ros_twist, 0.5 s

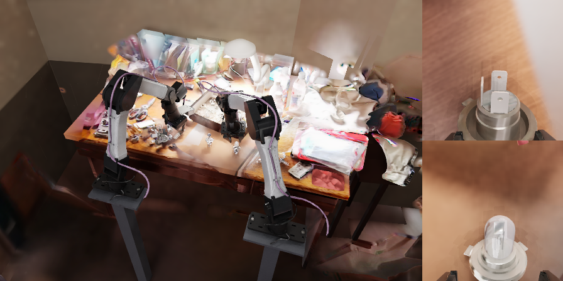R 356 -68 56, 17 -11 -98, 20 -97 14, 36. L 371 201 38, 21 -12 -97, -45 -89 1, 32. Camera -674 -285 1038, 69 22 -68, 30 -95 0

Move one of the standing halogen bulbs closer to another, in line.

right_twist: {linear: {x: 0.006, y: -0.005, z: -0.039}, angular: {x: -0.01, y: 0.00, z: 0.00}}
right_gripper: {position: 0.035}
left_twist: {linear: {x: -0.001, y: 0.000, z: 0.000}, angular: {x: 0.01, y: 0.00, z: -0.01}}
left_gripper: {position: 0.032}
